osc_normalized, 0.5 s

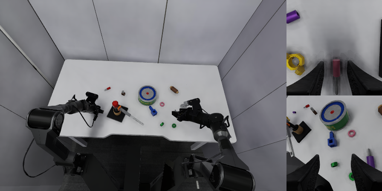R 252 -218 170, 48 57 -67, 45 -81 -37, 49. L 317 267 23, 33 -9 -94, -27 -96 0, 34. Camera -89 -22 936, 50 -1 -87, 2 -100 2

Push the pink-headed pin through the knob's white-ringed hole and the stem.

[0.000, 0.000, 0.000, 0.000, 0.000, 0.000, 0.01, 0.016, 0.001, -0.049, 0.000, 0.000, 0.000, 0.33]
